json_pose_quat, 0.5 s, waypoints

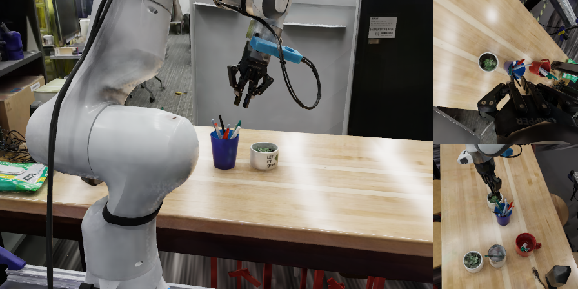R 600 -125 184, -20 26 -94, -42 85 33, 24. Camera -527 -234 529, 91 14 -38, 16 -99 0
{"arm": {"position": [0.600, -0.125, 0.184], "rotation": [0.069, 0.231, -0.958, -0.153], "gripper": 0.024}}

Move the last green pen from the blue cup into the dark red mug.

{"arm": {"position": [0.608, -0.133, 0.168], "rotation": [0.065, 0.220, -0.958, -0.175], "gripper": 0.025}}
